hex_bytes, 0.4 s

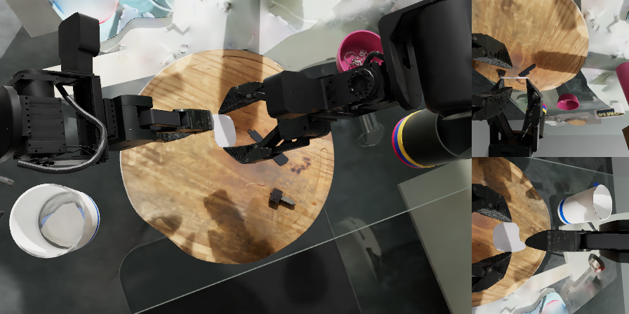R 93 733 133, -64 77 -8, -14 -1 99, 52. L 55 707 132, 75 65 11, 64 -76 8, 32. Camera 867, 15 98 12, 99 -15 0

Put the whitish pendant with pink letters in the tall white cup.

8008008008008008009157FF7F99097F57FC7FAFFF
